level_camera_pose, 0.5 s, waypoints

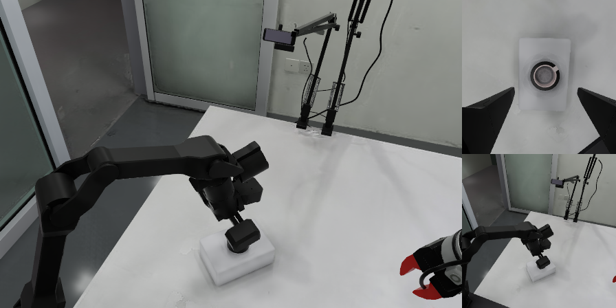R 20 686 540, 20 97 11, 47 0 -88, 86. Camera 809, 2 65 76, 100 -3 0
R505671385520597511547500412086

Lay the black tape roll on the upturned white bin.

R502664383521597511547500412086
